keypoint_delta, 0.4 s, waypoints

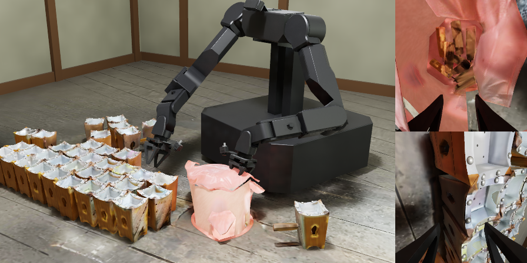R -179 756 1706, -30 83 -46, -45 -55 -70, 57. L 147 769 1577, -28 93 -22, 55 34 76, 42. Camera 916, 0 34 94, 100 0 0

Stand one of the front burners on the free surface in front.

R489539479493496493498499500 L500500500502501503497498496
